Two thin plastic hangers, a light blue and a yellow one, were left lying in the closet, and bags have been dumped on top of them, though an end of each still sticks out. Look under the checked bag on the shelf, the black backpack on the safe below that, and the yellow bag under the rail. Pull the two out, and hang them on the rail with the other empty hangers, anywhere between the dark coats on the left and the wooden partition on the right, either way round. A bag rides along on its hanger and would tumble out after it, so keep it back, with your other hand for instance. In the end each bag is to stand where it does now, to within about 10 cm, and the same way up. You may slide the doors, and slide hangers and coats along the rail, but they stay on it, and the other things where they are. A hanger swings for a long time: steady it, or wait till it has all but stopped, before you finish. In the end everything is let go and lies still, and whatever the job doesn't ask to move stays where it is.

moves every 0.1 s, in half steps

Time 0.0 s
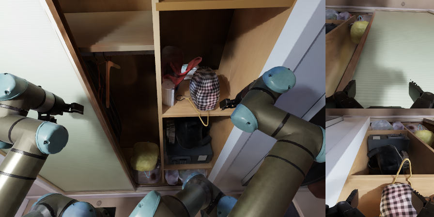C546 R577635376498587548400499499087 L395632369499587549400502496087

R500502500500500500465 L510504497500500496460
R498502502500500500465 L521506492501500494460
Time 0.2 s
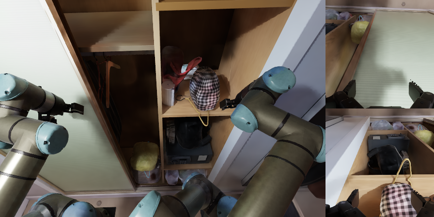C546 R577635376498587548400499499077 L396632369500587549400503496080

R496506503500500498467 L548516484502502484460
R493508507500500496484 L569522476503502476472
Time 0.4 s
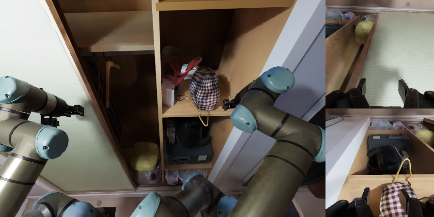C546 R576635376499587549400500499052 L400634367505587549400508496052

R491514509499500494500 L602532476504502464487
R489516511499500494500 L623538480505502458500
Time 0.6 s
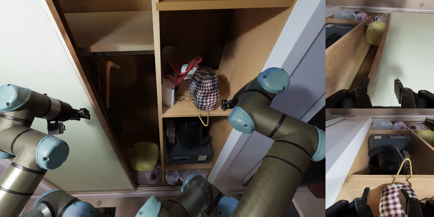C546 R575637377501587548400502499052 L410637365515585551402520497044

R486520512499498494500 L640542492503504456500
R486520512499498494500 L643542503503504454500
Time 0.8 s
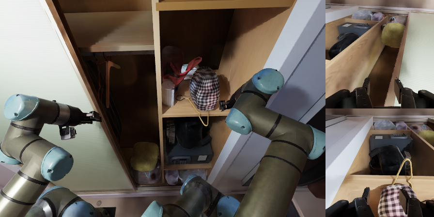C546 R574638378502588548400504498052 L423641364528581551406534498044

R486520512499498494500 L645540515501502456500
R486520512499500492500 L645540519501502454500
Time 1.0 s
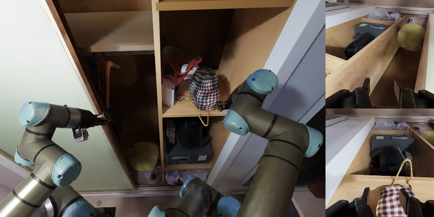C546 R573640379504588548400506498052 L437644366540576552412547499044

R486520512501500492500 L645538521501502456500
R486520514501500492500 L645538521501502456500
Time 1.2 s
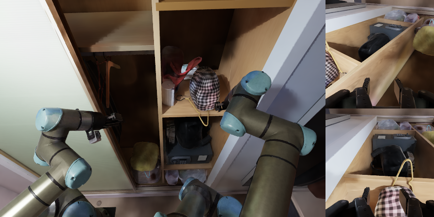C546 R572641380506587548400508498052 L447647367549570552418557500044

R486520514501500494500 L645536519501502458500
R486520514499500494500 L643536517499502458500
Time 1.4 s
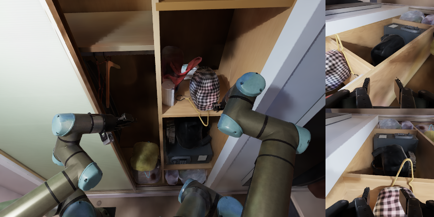C546 R570643382508587548401511498052 L463651370560560552429570501044

R486520512499500494500 L637534514499500460500
R486520512499500494500 L632534512499500462500
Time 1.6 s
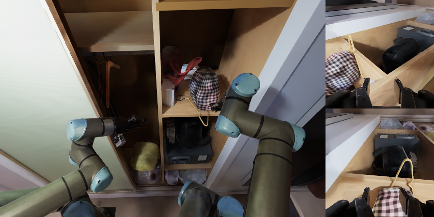C546 R569645383510587548401513498052 L476654371568552552439579501044

R487520510501500494500 L626530509500500464500
R486520512501500492500 L622530506498500464500
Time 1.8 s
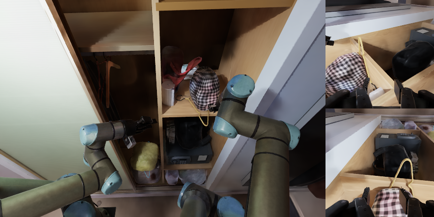C546 R568647384512587548401515498052 L488657372574544552449586501044

R486518512501500492500 L622530506498500464500
R486518514499500494500 L620530504498500464500
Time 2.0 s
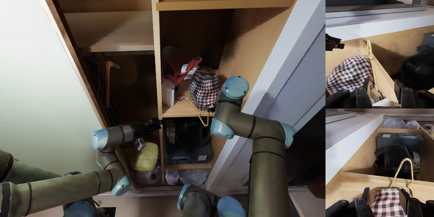C546 R567648385514586548402517498052 L499659373578535552459591500044

R486520514499500494500 L624532505499500462500
R486522516499500494500 L629532503499500462500
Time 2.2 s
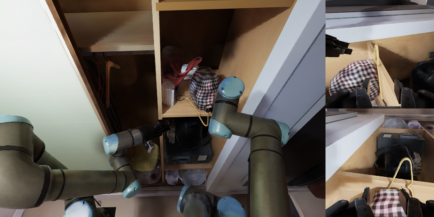C546 R565650387516586548402519498052 L510662373582525552471596500044

R485522520501500492500 L636536506499500460500
R485522524501500492500 L640540509501500460500
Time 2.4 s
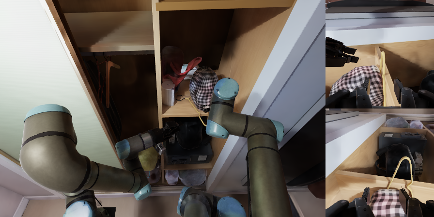C546 R564652389518586548402522498052 L523665373585514552484599500044

R484522530501498492500 L633542518500498464500
R486520537501498494500 L622540525499498472500
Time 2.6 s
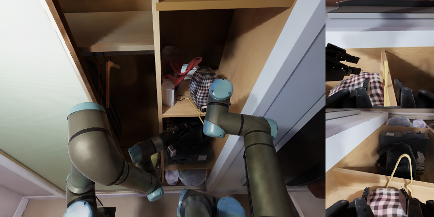C546 R562654391520585549403524497052 L535669375585504552495600500044

R490516535500500496500 L595530531500500484500
R490512531500500496500 L577526533501500494500
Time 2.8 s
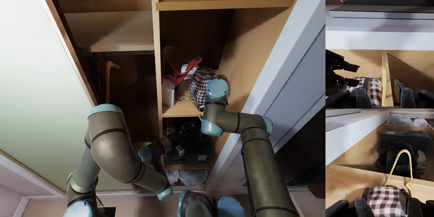C546 R562656395521585549403525497052 L544672378585500552500600500044

R493504521 L547516528
R496502516 L532512520
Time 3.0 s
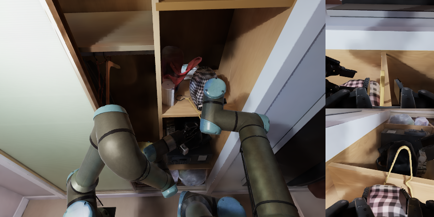C546 R561656396521585549403526497052 L548673381585500552500600500044

R499500508 L513504510
L506502503
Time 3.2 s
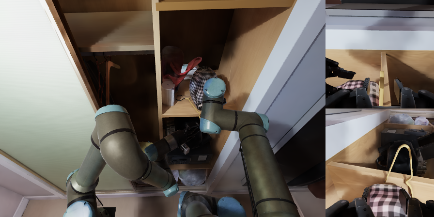C546 R561656397521585549403526497052 L549673381585500552500600500044

hold
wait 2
R500502504500500498491 L507500505
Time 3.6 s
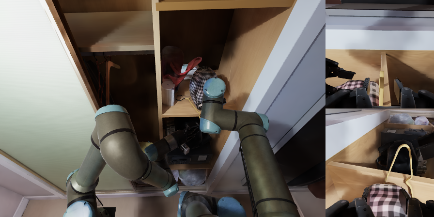C546 R561656397521584549404526497052 L549673381585500552500600500044

R499506506500500498491 L515500508
R499512510500500500492 L528502515
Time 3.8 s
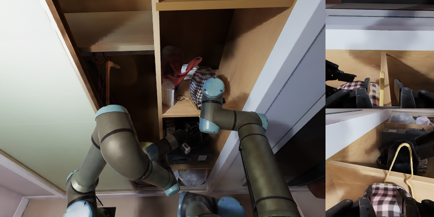C546 R561657398522584549404527497043 L551673382585500552500600500044

R501516512 L534502520
R498518514 L538502523
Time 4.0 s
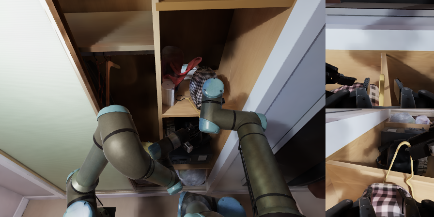C546 R561658399522584549404526497043 L554674384585500552500600500044

R498518514 L536500522
R499514510 L526502517
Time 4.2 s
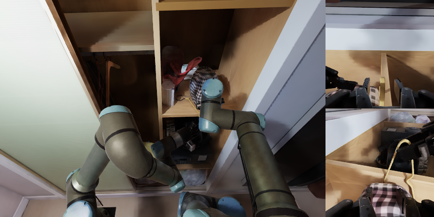C546 R561659401522584549404526497043 L557674386585500552500600500044

R499512506 L519500512
R500506502 L507502505
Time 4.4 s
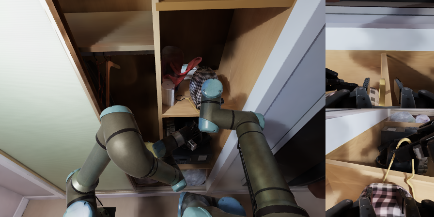C546 R560660401522584549404526497043 L559674387585500552500600500044

R500504500 L504500502
hold
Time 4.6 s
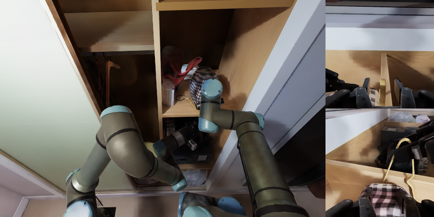C546 R560660401522584549404526497043 L559674387585500552500600500044

hold
hold
L500500502500500500460
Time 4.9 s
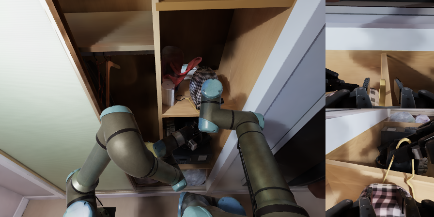C546 R560660401522584549404526497043 L559674387585500552500600500044

L500500500500500500460
L500500500500500500460
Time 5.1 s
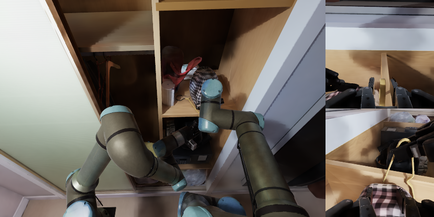C546 R560660401522584549404526497043 L559674387585500552500600500021

L500500498500500500472
L500500498500500500486
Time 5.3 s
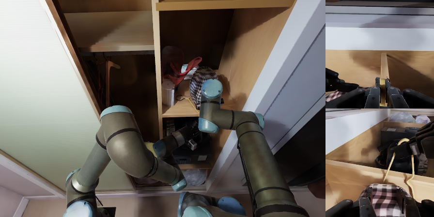C546 R560660401522584549404526497043 L559674387585500552500600500008

L498500498500500500492
L497500494500502500492
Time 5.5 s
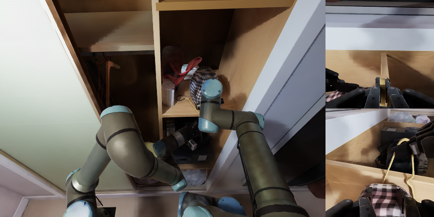C546 R560660401522584549404526497043 L559674387585500552500600500008

L495500489500504500492
L489500473500510500492
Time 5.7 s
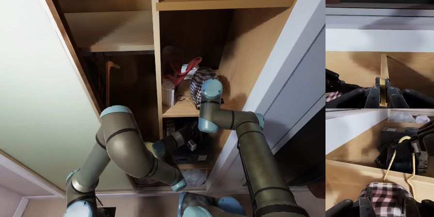C546 R560660401522584549404526497043 L558674385586500551500600500008

L483500460500514500492
L473500440500520500492
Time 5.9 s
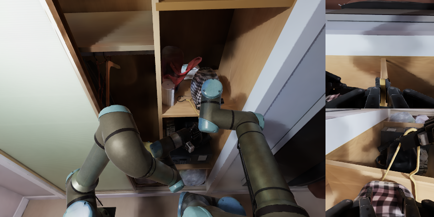C546 R560660401522584549404526497043 L557674382588500548500600500009

L468498430500522500492
L463498421500522500492
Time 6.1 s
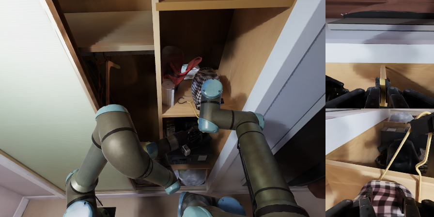C546 R560660401522584549404526497043 L553674374592500540500600500009

L461498421500520500492
L459498419500518500492
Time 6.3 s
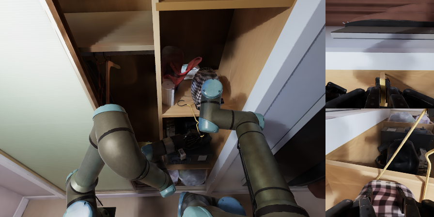C546 R560660401522584549404526497043 L550674367594500534500600500009

L459498421500516500492
L457498420500516500492
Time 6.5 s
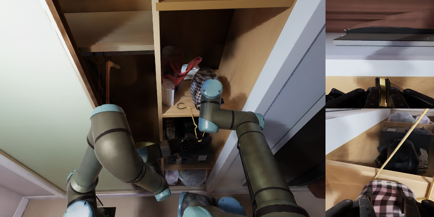C546 R560660401522584549404526497043 L546674360596500529500600500009

L455498422500514500492
L453498424500514500492
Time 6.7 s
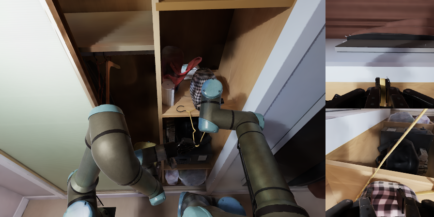C546 R560660401522584549404526497043 L542674353597500525500600500009

L450496426500514500492
L448498427500516500492
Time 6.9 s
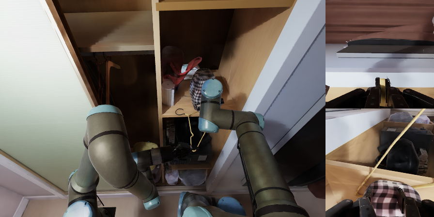C546 R560660401522584549404526497043 L537674346598501520499600500009

L446496427500516500492
L446498427500514498492
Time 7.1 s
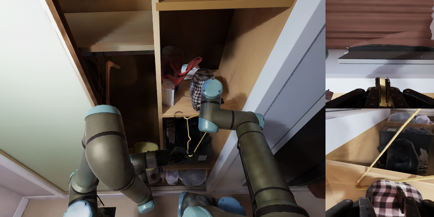C546 R560660401522584549404526497043 L532674339599501515499600500009

L446496429500514498492
L451498436500514500492
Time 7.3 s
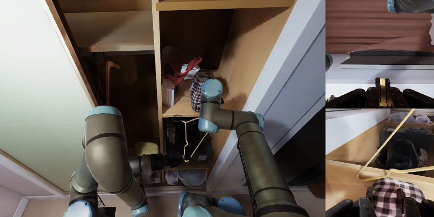C546 R560660401522584549404526497043 L527674333599500511500600500008

L456500442500514500492
L469498460500510500492
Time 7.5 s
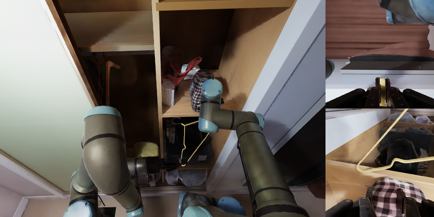C546 R560660401522584549404526497043 L523674328600500507500600500008

L479498473
L491498489
